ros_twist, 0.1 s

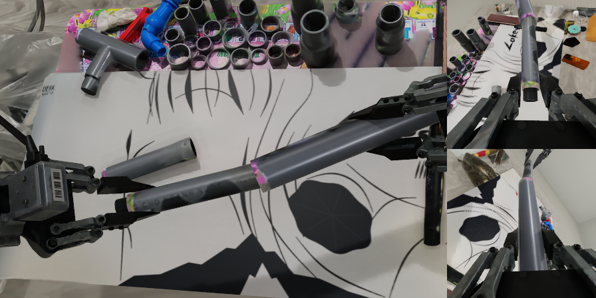R 487 -179 151, 39 80 -46, 71 6 70, 34. L 491 50 148, -2 -77 -63, -99 9 -9, 25. Camera 276 -103 705, 40 10 -91, -25 -94 -22

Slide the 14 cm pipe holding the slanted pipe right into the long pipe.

right_twist: {linear: {x: 0.000, y: 0.000, z: 0.000}, angular: {x: 0.00, y: 0.00, z: 0.00}}
right_gripper: {position: 0.000}
left_twist: {linear: {x: -0.034, y: -0.006, z: -0.001}, angular: {x: 0.06, y: 0.00, z: 0.27}}
left_gripper: {position: 0.000}
